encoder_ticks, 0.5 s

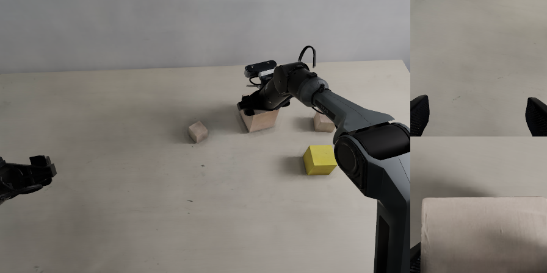R joints 16 132 -101 2 43 -2, 514 -162 63, 35 12 -93, 27 -96 -2, 79. L joints 9 56 -33 0 29 1, 261 356 218, 68 14 -72, 21 -98 0, 86. Camera 5 9 726, 53 -2 -85, -3 -100 0
2234,3547,899,2066,2536,2021,79,2146,2681,1673,2053,2380,2060,86

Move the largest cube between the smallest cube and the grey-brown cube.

2230,3537,892,2056,2533,2029,38,2146,2681,1673,2053,2380,2060,86
